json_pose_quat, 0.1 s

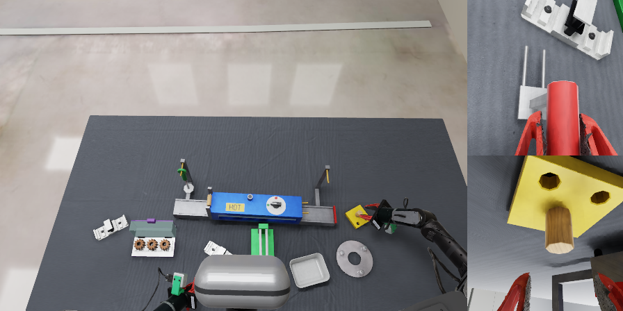R 446 -490 78, 37 44 -82, -77 64 -1, 42. L 178 163 85, 55 -45 -70, -24 -89 38, 19. Camera 62 -3 1261, 48 2 -88, -1 -100 -2
{"right": {"position": [0.446, -0.490, 0.078], "rotation": [0.274, -0.406, 0.862, 0.126], "gripper": 0.042}, "left": {"position": [0.178, 0.163, 0.085], "rotation": [0.224, 0.921, -0.054, 0.313], "gripper": 0.019}}

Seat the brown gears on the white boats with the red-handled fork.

{"left": {"position": [0.178, 0.163, 0.099], "rotation": [0.224, 0.920, -0.059, 0.316], "gripper": 0.000}}
